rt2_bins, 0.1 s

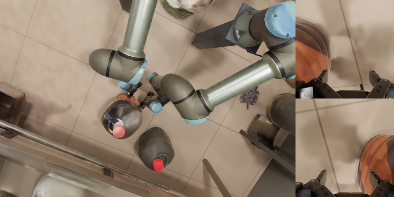R -590 -86 117, -13 20 -97, -96 21 17, 88. L -558 -8 143, -20 -37 -91, 95 -29 -9, 87. Camera -314 85 1531, -18 -14 -97, 43 -90 5

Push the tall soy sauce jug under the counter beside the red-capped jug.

0 125 129 129 128 128 128 0 125 128 129 128 128 128 2
